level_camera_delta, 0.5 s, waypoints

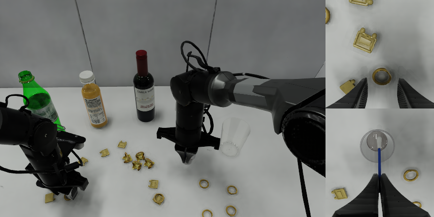R 58 499 346, 2 100 -5, 96 -3 -27, 1. L -234 532 272, -1 100 -1, 95 0 -30, 34. Camera 561, 0 69 72, 100 0 0

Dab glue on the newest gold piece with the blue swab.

R499516498500500502499 L499518499500508500501
